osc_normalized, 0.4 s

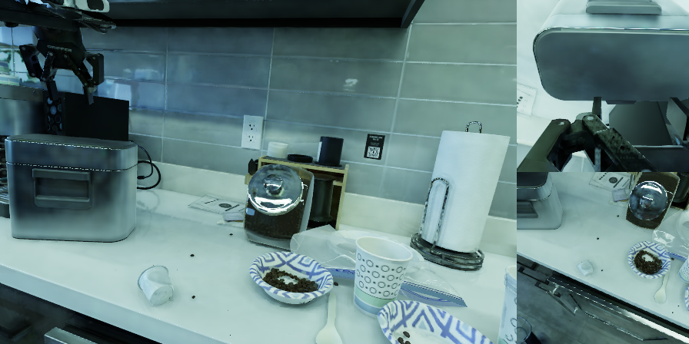R 550 382 309, 26 23 -94, -64 77 1, 66. Camera 258 -278 300, 84 51 -18, 54 -84 10

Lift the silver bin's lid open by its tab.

[0.001, 0.004, 0.002, 0.000, 0.000, 0.000, -0.50]
